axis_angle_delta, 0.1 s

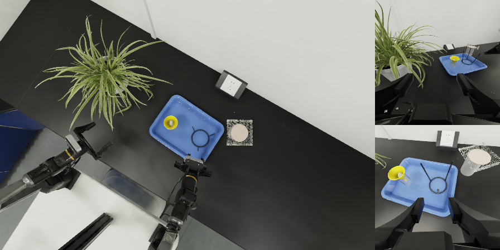R 423 -220 148, 65 17 -74, 26 -97 0, 43. L 300 188 196, 91 -32 -25, -33 -94 -1, 96. Camera 441 -170 1126, 10 6 -99, 52 -85 0

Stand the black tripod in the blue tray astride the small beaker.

right position: 0.8 0.2 -1.0; rotation: 0.86 -0.24 0.45 0.3; gripper: 4.4
left position: 0.0 0.0 0.0; rotation: -0.82 -0.05 0.57 0.1; gripper: 9.7
